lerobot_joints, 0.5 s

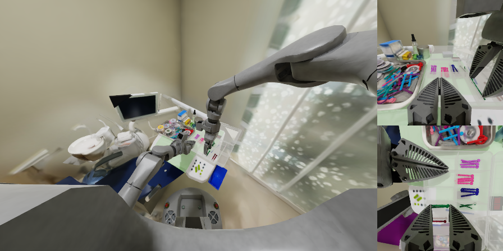R joints 21 -17 -131 -82 108 -58 4, 252 -99 34, 0 0 -100, 83 -56 0, 54. L joints 92 14 17 -116 -3 41 -18, 323 -8 34, 72 -52 -47, -58 -81 1, 2. Base. Camera -222 25 586, 81 1 -59, 1 -100 0
{"right_j1.pos": 21.4, "right_j2.pos": -17.1, "right_j3.pos": -130.7, "right_j4.pos": -82.3, "right_j5.pos": 108.0, "right_j6.pos": -57.7, "right_j7.pos": 4.2, "right_grip.pos": 45, "left_j1.pos": 92.3, "left_j2.pos": 13.6, "left_j3.pos": 17.3, "left_j4.pos": -115.9, "left_j5.pos": -2.7, "left_j6.pos": 40.8, "left_j7.pos": -17.5, "left_grip.pos": 2, "forward.pos": 0.0, "left.pos": 0.0, "turn_left.pos": 0.0}

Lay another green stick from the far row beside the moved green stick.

{"right_j1.pos": 20.7, "right_j2.pos": -16.6, "right_j3.pos": -130.8, "right_j4.pos": -81.9, "right_j5.pos": 107.9, "right_j6.pos": -57.3, "right_j7.pos": 3.6, "right_grip.pos": 57, "left_j1.pos": 92.3, "left_j2.pos": 13.6, "left_j3.pos": 17.3, "left_j4.pos": -115.9, "left_j5.pos": -2.7, "left_j6.pos": 40.8, "left_j7.pos": -17.5, "left_grip.pos": 0, "forward.pos": -0.2, "left.pos": 0.1, "turn_left.pos": 0.0}
